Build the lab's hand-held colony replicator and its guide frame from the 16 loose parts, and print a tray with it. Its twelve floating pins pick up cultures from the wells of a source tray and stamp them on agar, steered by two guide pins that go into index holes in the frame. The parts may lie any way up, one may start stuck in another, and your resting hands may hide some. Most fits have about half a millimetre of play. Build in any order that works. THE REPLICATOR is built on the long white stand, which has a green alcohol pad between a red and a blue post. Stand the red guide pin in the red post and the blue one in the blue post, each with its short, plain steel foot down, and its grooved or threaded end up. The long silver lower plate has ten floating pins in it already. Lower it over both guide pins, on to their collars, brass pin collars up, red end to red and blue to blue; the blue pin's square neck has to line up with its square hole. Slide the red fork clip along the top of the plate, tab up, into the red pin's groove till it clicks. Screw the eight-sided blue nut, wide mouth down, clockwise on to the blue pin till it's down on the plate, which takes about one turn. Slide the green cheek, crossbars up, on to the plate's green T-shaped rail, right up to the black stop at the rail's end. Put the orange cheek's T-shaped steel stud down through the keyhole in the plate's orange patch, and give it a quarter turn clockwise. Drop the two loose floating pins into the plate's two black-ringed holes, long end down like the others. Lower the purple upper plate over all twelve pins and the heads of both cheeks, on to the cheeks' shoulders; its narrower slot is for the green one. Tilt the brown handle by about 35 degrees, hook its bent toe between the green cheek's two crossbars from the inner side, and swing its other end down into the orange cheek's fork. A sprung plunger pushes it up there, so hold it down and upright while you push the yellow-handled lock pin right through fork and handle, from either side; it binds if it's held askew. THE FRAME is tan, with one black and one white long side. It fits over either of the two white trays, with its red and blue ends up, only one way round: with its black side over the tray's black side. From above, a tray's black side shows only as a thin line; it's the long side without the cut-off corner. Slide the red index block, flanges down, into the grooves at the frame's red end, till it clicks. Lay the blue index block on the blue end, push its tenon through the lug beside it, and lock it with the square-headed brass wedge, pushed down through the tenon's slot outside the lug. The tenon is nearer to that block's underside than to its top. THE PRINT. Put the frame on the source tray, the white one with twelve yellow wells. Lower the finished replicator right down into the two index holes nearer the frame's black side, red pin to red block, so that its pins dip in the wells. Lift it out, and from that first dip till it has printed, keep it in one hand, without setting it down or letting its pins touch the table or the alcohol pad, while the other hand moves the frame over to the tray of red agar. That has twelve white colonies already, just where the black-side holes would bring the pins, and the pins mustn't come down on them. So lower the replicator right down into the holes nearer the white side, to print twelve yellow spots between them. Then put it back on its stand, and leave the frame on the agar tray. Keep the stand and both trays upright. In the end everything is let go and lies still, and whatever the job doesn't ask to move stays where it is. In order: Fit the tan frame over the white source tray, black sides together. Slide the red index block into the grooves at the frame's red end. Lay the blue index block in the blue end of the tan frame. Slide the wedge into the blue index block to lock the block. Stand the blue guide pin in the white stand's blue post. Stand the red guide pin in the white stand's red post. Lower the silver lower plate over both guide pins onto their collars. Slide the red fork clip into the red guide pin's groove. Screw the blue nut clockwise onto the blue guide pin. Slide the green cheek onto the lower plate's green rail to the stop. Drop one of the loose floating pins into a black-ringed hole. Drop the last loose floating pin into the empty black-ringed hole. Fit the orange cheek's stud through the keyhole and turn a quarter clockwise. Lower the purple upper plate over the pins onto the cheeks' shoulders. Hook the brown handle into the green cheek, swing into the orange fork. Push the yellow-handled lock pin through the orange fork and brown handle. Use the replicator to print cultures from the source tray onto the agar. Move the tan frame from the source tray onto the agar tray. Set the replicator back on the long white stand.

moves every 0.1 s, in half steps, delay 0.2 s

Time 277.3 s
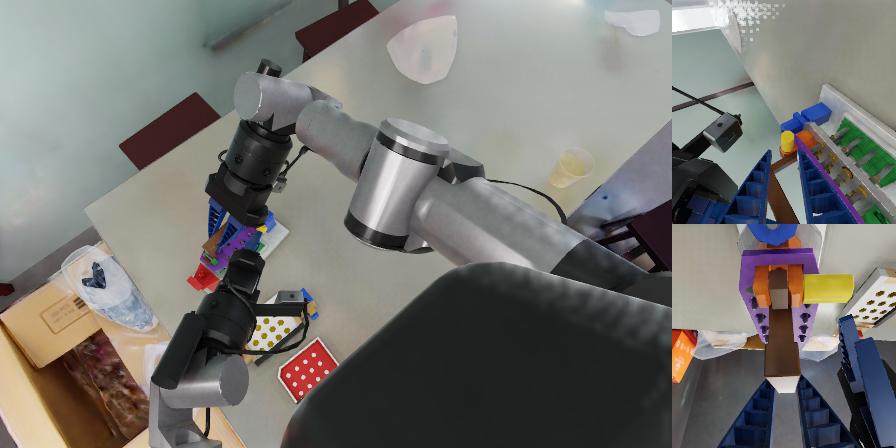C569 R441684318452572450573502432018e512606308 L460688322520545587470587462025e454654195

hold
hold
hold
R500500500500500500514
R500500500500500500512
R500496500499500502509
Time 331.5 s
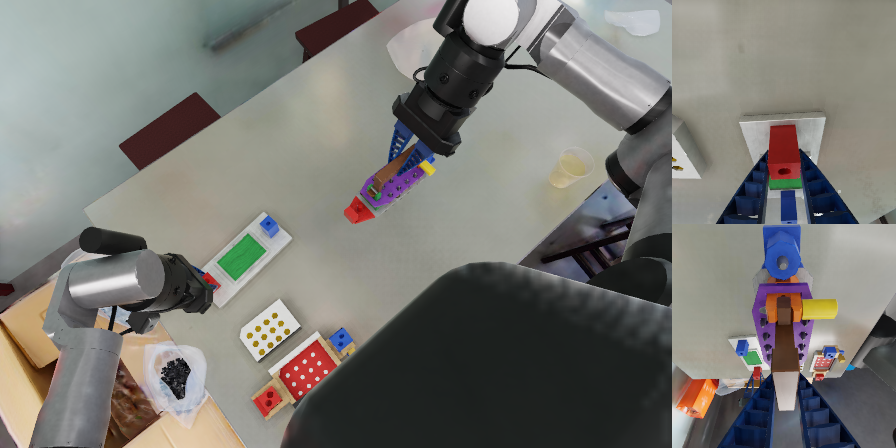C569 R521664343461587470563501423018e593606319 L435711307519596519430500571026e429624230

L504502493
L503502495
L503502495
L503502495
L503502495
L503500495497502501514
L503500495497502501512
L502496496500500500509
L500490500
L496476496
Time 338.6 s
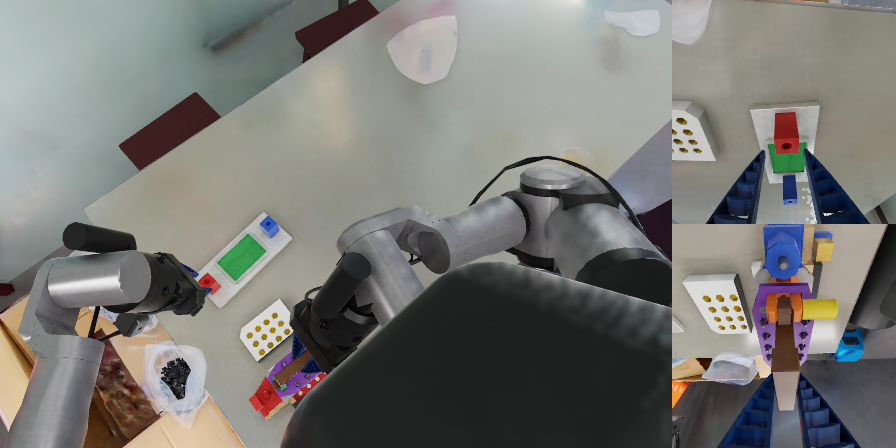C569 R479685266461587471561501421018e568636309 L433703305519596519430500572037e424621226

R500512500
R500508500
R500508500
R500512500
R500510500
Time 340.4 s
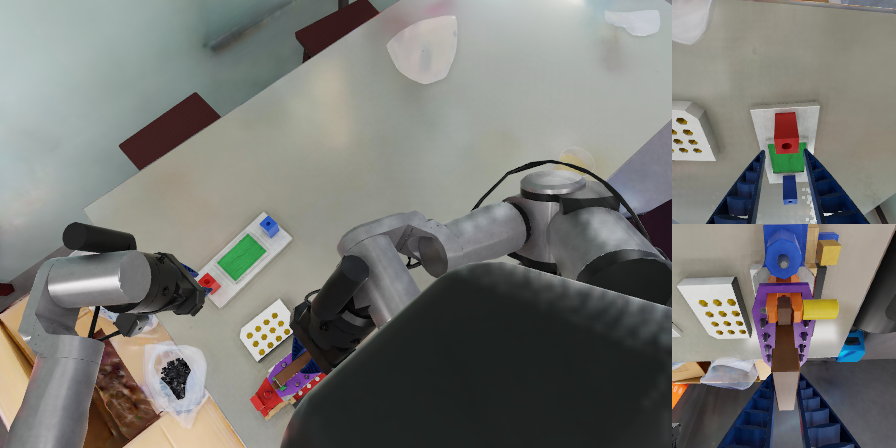C569 R479689266460587471561501421018e569637308 L433703305519596519430500572037e424621226

R497466501
R495460502
R495460502
R495460502
R495460502
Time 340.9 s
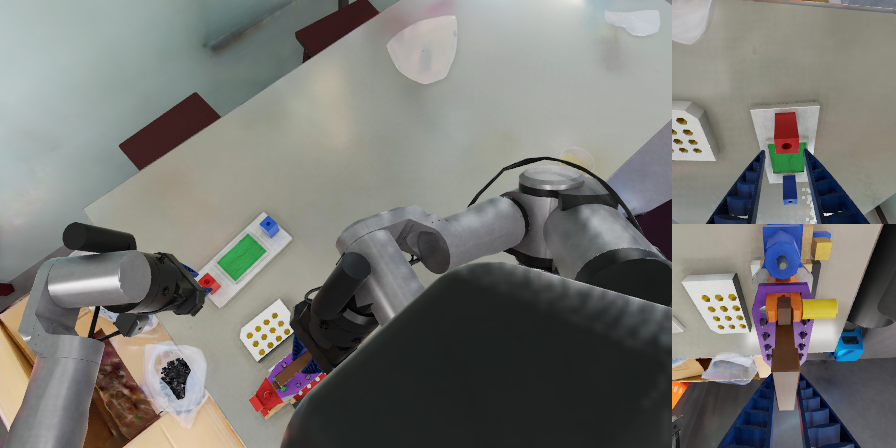C569 R480683265461587470561500421018e567636310 L433703305519596519430500572037e424621226

R494474504
R495486502
R496492503
R496492503
R496492503
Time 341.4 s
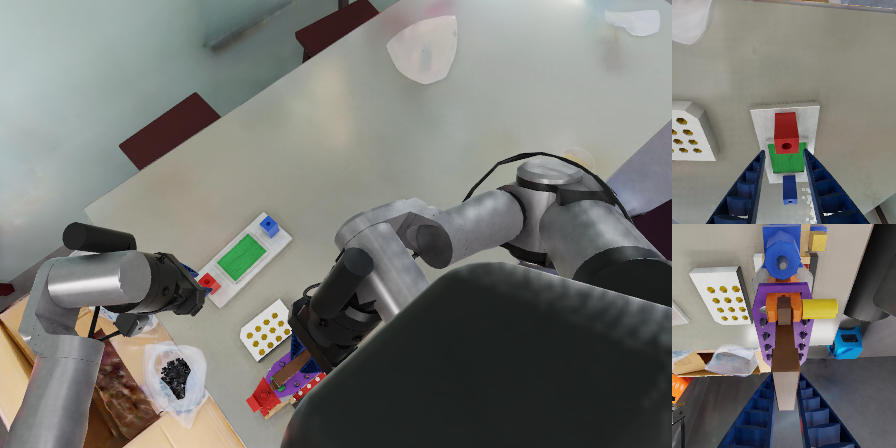C569 R479678266461587471561501421018e565634311 L433703305519596519430500572037e423621225

R496494503
R496494500
R496494500
R497494501
R497496501
R498496499
R486496520 L488490478498500504500
R473496540501498503490 L478480460
R453494570501496503490 L460470433498500508500
R445494582501496503490 L455464417497498510500
R436492595502498501490 L445456400498498513500
R435492593499496502490 L442452392498498513500
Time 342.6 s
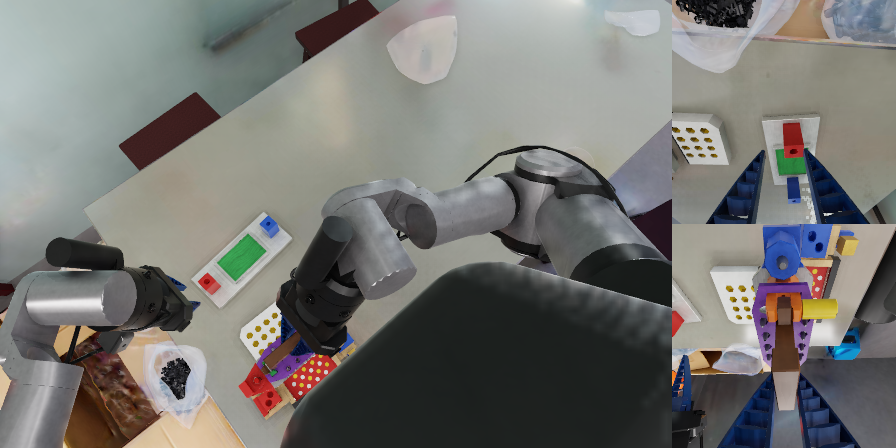C569 R474678274462587469564501423018e562632314 L428698295516597518430498571037e418619216

R434490594501494503490 L439450391497498514500
R436490595501496503490 L442452392497498514500
R436490591499496502490 L448456400498498513500
R440490588499496502490 L453460407497498510500
R445488578500496500490 L458464423498500508500
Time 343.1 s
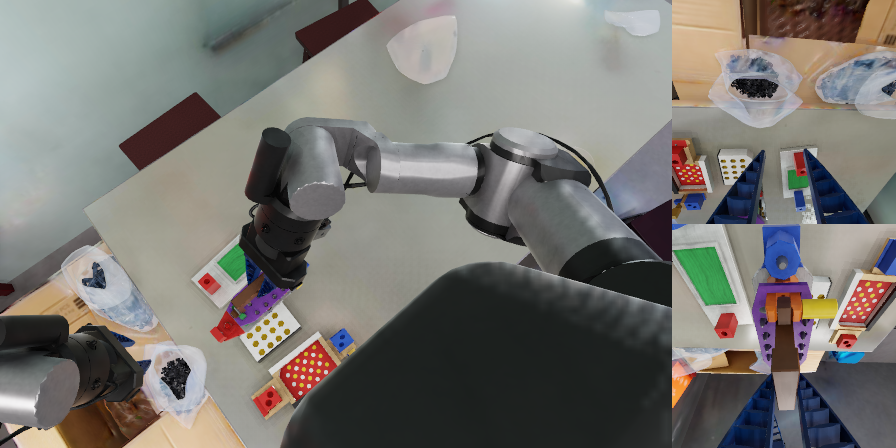C569 R460678297463587467569501427018e550626318 L414685269504599516429491570037e409608192

R450488569 L461466431498500508500
R457488554499498502490 L469472442499498506500
R463488546 L473478451499498506500
R471490535499498502490 L481484463
R476490526 L486488470500500504500
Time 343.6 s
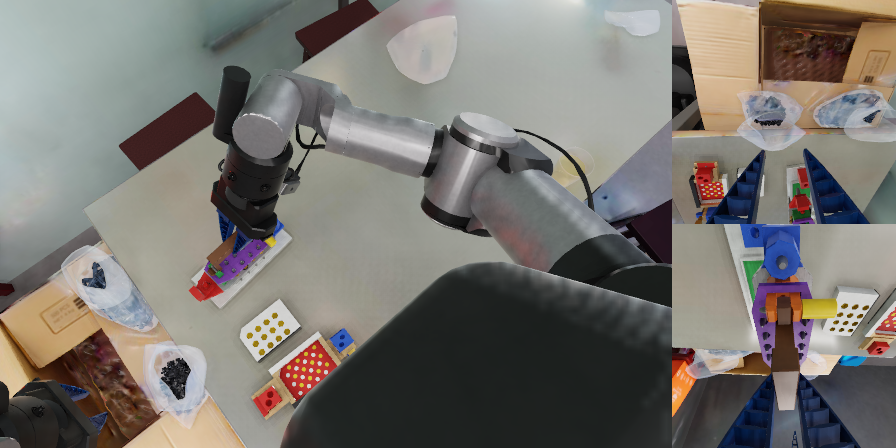C569 R449678315465587466571502430018e536619318 L404677251497599514429487570037e408596175

R485490512 L494494486
R492490503 L498498495
R496490498
R496492498
R496492500
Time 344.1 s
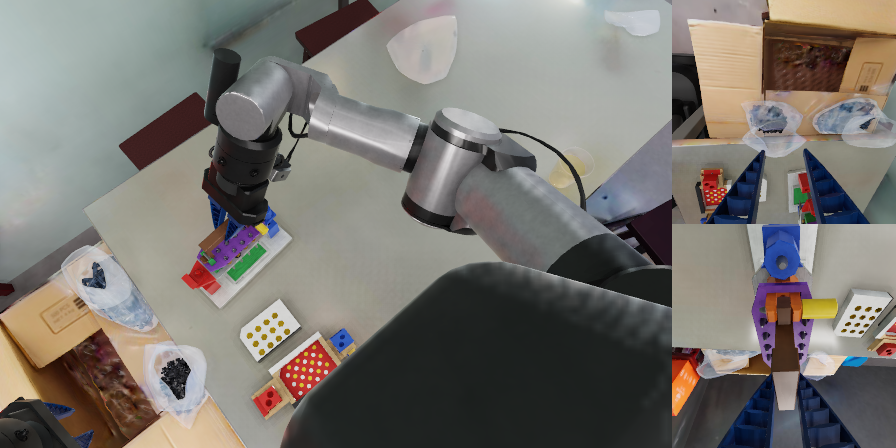C569 R446678319465587466572502430018e530615317 L402675246494599514429486569037e409591171

R496492500
R496492500
R496492500
R496492500
R494496499
R495500497
R494500499
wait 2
R496496498
R496496498
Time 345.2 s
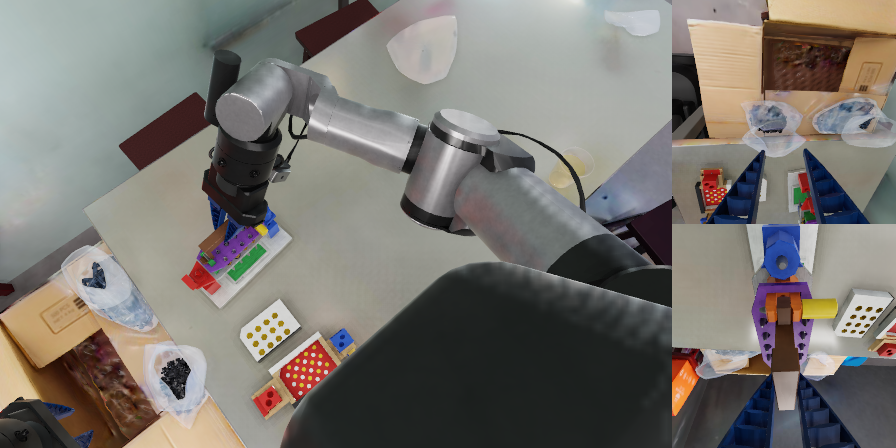C569 R446679319465587466572502430018e529615317 L402675246494599514429486569037e409591171

R498496499
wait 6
R499502502
R500508500
R500510500
R501510498
R500510500
R502510501
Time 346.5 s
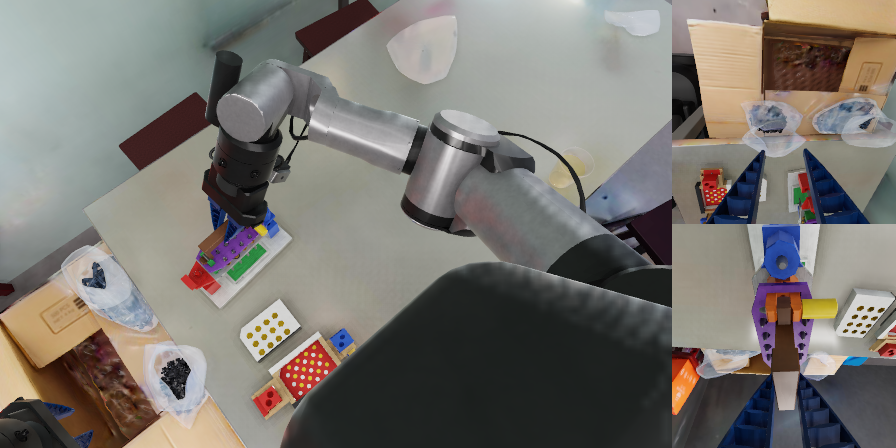C569 R445679319464587466572502430018e529616317 L402675246494599514429486569037e409591171

R502510501
R501510498
R501514498
R501518498
R503516499
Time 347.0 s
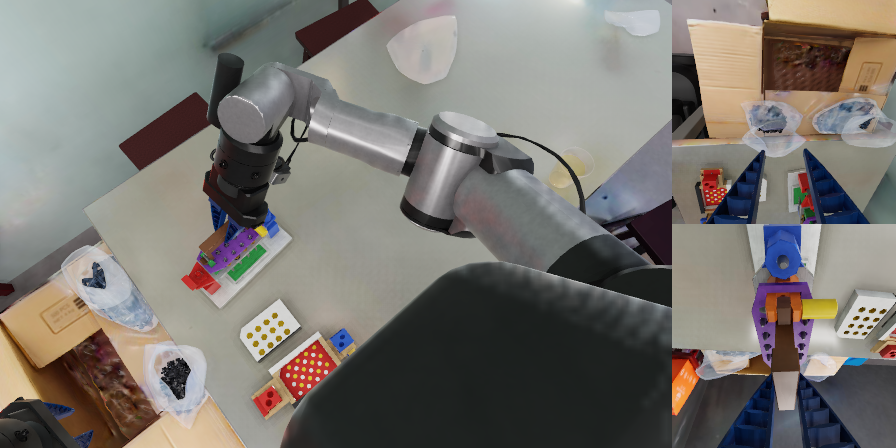C569 R445680319464587465572502430018e529616316 L402675246494599514429486569037e409591171

R501514498
R500514500
R501514498
R500514500
R500516500
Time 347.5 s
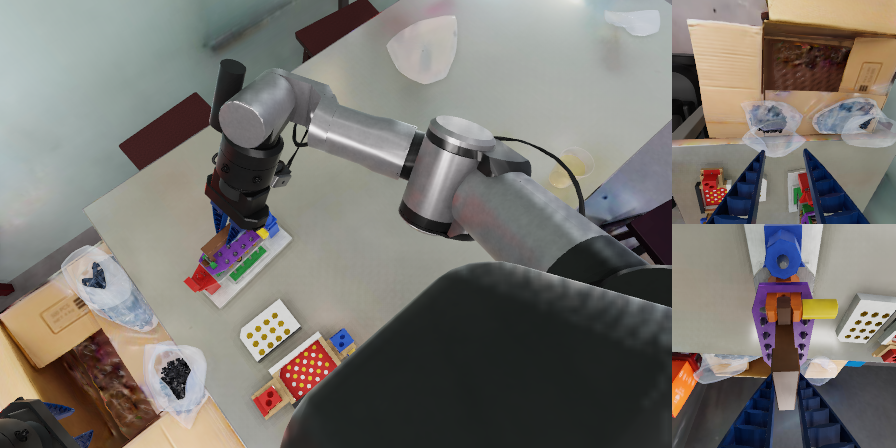C569 R445683319464587465572502430018e529617316 L402675246494599514429486569037e409591171

R501512498
R501506498
hold
hold
hold
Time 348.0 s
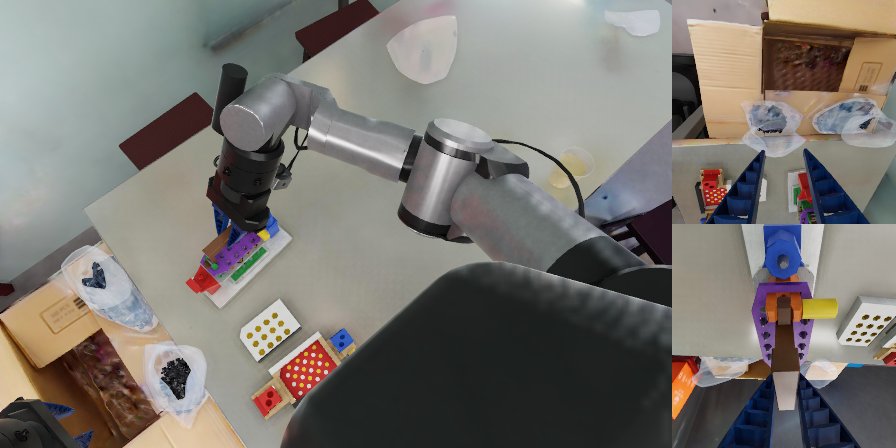C569 R445685319464587465572502430018e528617315 L402675246494599514429486569037e409591171

R498504499
R500506500
R500506500
R500504500
R500504500
R502504501
R502504501
R503504499
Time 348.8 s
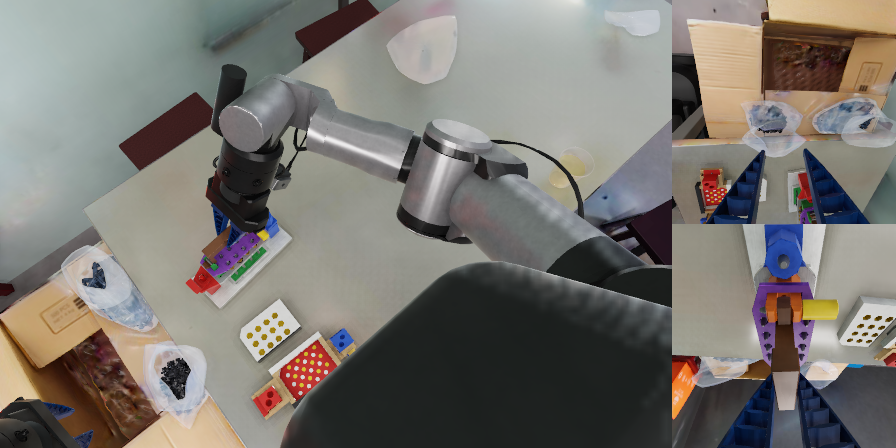C569 R445685319464587466572502430018e528617315 L402675246494599514429486569037e409591171

R503504499
R502504501
R502504501
R502504501
R502504501
R502504501
R503504499
R503504499
R502504501
R502504501
R502504501
R502504501
R502504501
R502504501
R503504499
R503504499
R502504501
R502504501
R502504501
R503504499
R503504499
R503504499501500498514
R502504501501500498512
R505498503501500498509
R509494505
R515480510
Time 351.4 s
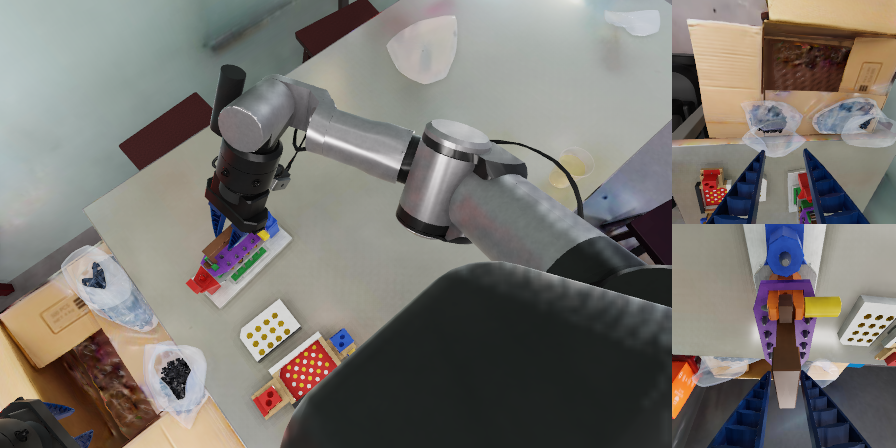C569 R445685319464587466572502430028e528617315 L402675246494599514429486569037e409591171

R520470514
R522464518
R521460520
R518464518
R515470514
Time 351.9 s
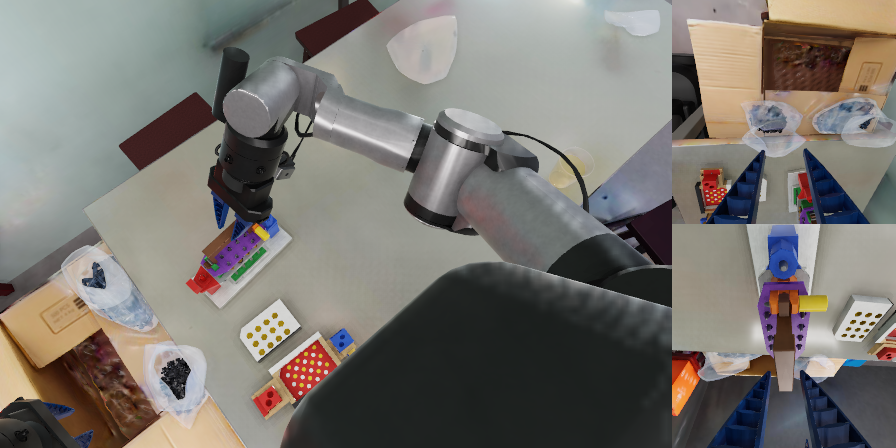C569 R448679322464587466572502430029e531616318 L402675246494599514429486569037e409591171

R510484507
R505496503
R504502500
R504502500
R504502500
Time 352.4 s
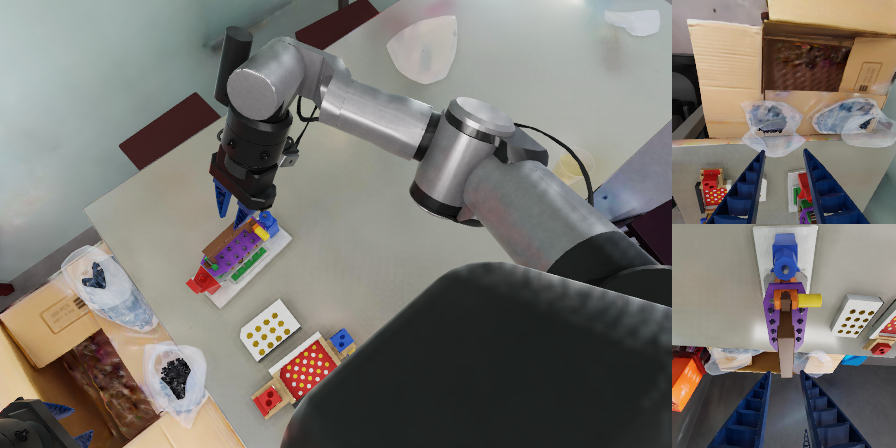C569 R449673324464587466572502430029e533613320 L402675246494599514429486569037e409591171

R504502500
R504502500
hold
hold
hold
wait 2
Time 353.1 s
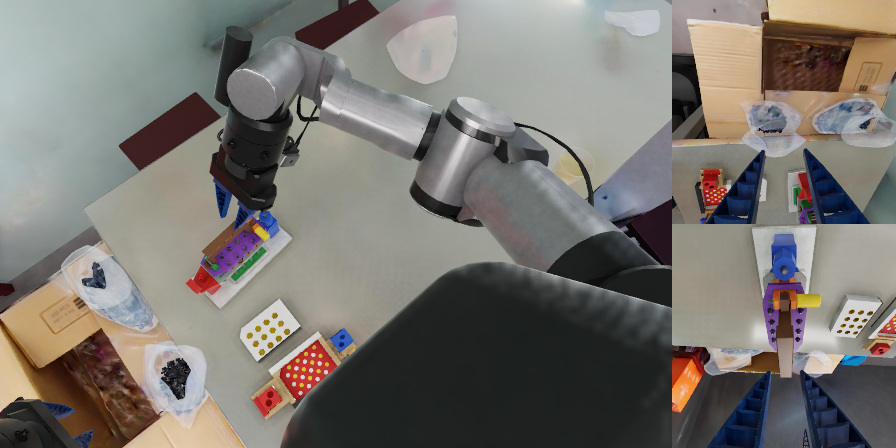C569 R450673324464587466572502430029e533613320 L402675246494599514429486569037e409591171

hold
hold
hold
hold
hold
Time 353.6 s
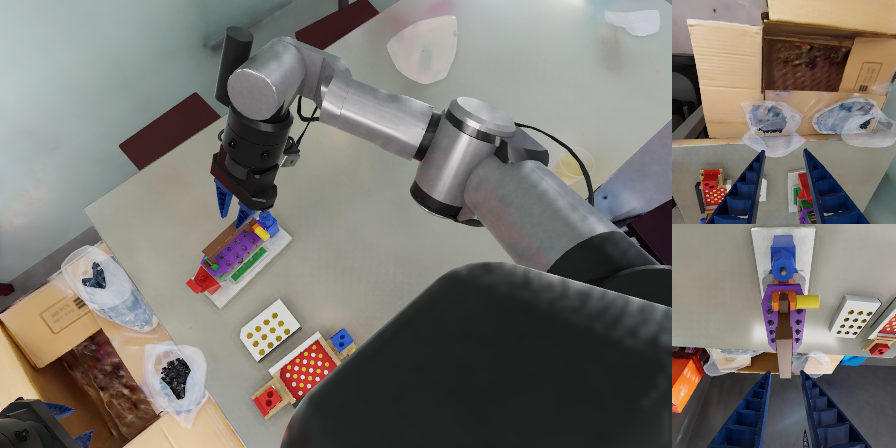C569 R450674324465587466572502430029e533613320 L402675246494599514429486569037e409591171

hold
hold
hold
hold
hold
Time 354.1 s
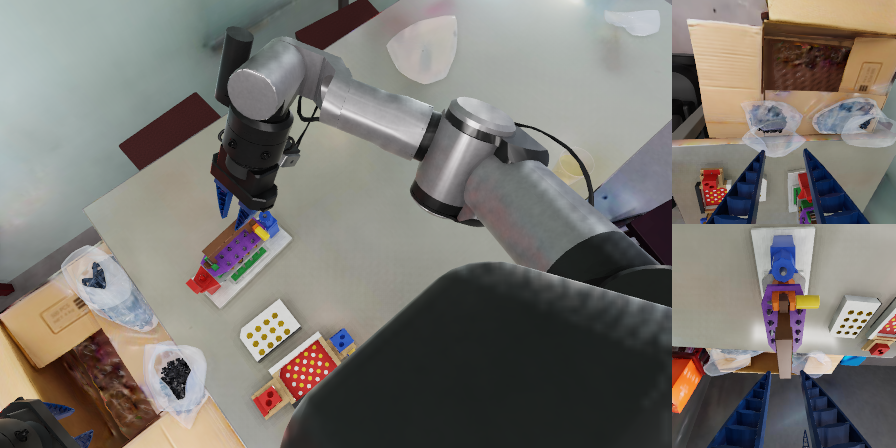C569 R450674324465587466572502430029e533613320 L402675246494599514429486569037e409591171

done
